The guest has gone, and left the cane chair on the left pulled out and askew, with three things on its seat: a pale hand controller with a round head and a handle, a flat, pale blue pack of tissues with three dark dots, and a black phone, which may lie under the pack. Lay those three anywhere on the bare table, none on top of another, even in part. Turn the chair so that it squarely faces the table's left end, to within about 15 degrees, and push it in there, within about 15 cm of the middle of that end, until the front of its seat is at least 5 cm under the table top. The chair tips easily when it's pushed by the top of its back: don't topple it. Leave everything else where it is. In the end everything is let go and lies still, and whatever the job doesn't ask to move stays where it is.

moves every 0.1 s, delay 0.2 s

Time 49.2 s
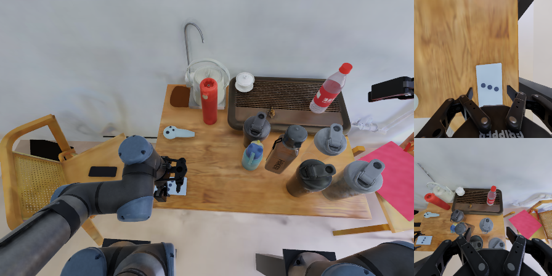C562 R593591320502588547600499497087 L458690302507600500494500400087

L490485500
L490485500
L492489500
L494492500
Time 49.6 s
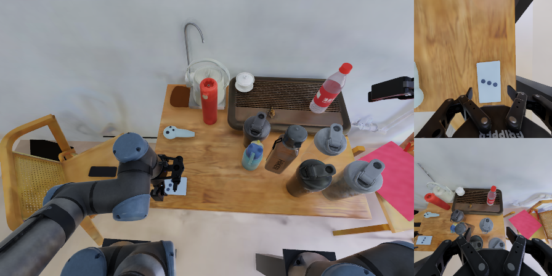C562 R593591320502588547600499497087 L456687302507600500494500400087

L497496500
L498498500
hold
hold
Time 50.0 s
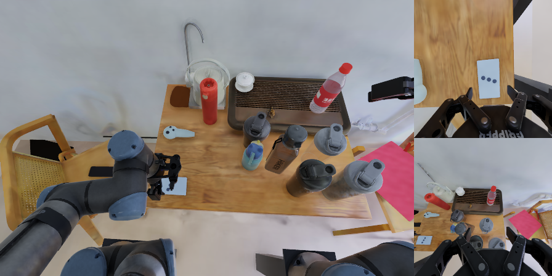C562 R593591320502588547600499497087 L454685302507600500494500400087

hold
L498500502
L493501511
L484502524
L472504541
L458508558500500501500
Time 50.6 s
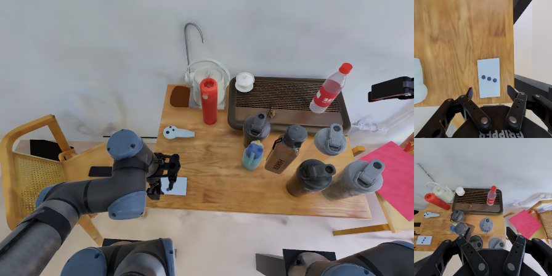C562 R593591320502588547600499497087 L453685303507600499494500400087

L443514572500500502500
L426522583
L409533589500499503500
L425530569
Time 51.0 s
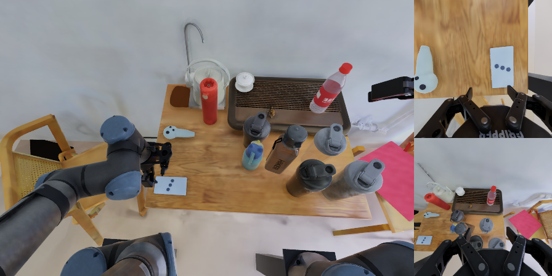C562 R593591320502588547600499497087 L443687318506600499494500400087

L413540569
L400552566
L418545551
L402558549500500502500
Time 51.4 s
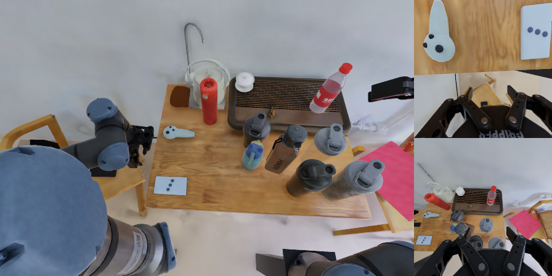C562 R593591320502588547600499497087 L422695336504600499495500400087

L390572543
L410560531
L398574525499499502500
L392586516
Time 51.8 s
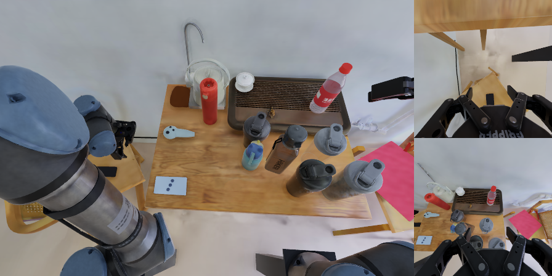C562 R593591320502588547600499497087 L398709349503600499495500400087

L414571510
L408582501499499502500
L408588492
L428571491
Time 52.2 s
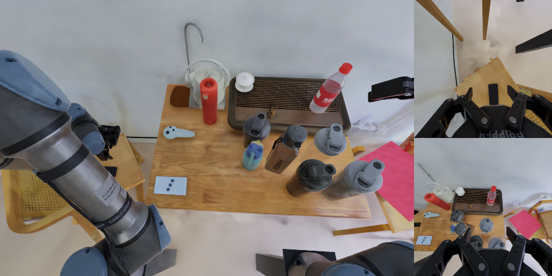C562 R593591320502588547600499497087 L375727353502600499495499400087

L428577484
L434577479499499501500
L438577476
L447570476
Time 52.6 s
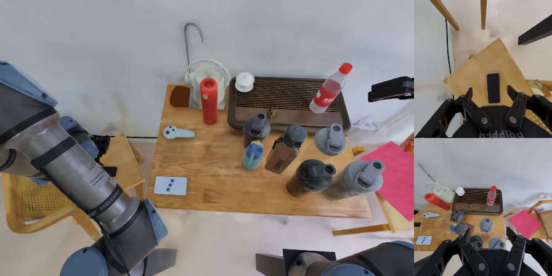C562 R593591320502588547600499497087 L356745350501600498496498400087

L461554479499500500500
L475537485
L486522491
L493512495
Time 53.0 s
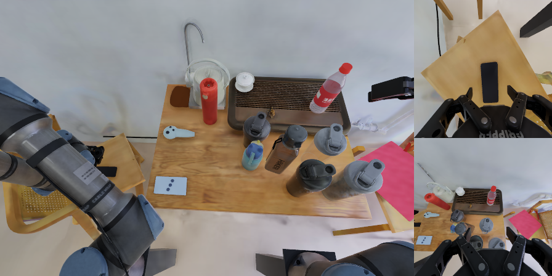C562 R593591320502588547600499497087 L344761345500600497496497400087

L497506498
L499503499
L500502499
hold
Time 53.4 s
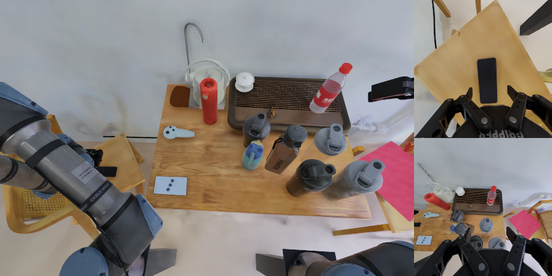C562 R593591320502588547600499497087 L342763344500600497496497400087

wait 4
L501506500
L501512501
L501517501
L500520502
